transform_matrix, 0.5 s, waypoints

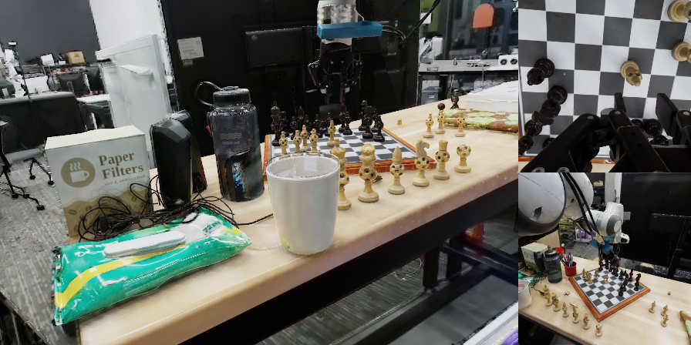R 594 -32 144, 2 3 -100, 48 87 4, 36. Camera -72 584 266, 83 -46 -33, -51 -85 -9
matrix: -0.875 0.484 0.019 0.594 0.484 0.875 0.031 -0.032 -0.002 0.036 -0.999 0.144; gripper: 0.036

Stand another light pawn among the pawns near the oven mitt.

matrix: -0.872 0.490 -0.004 0.598 0.490 0.872 -0.001 -0.022 0.003 -0.002 -1.000 0.123
